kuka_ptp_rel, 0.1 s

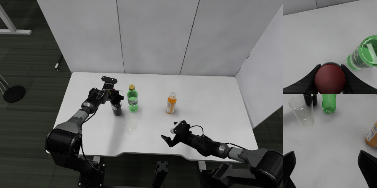R joints 49 74 -17 0 -14 -2, 207 -79 136, 54 61 -58, 75 -66 0, 94. L joints -12 82 -56 0 29 1, 375 226 198, 59 -13 -79, -22 -97 -1, 28. Camera -179 37 1024, 56 4 -82, 6 -100 -1

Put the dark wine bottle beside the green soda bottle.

R: GRIP(95.2)
L: PTP_REL {A1 0.01, A2 -0.46, A3 -1.57, A4 -0.03, A5 2.32, A6 0.12}
L: GRIP(9.2)
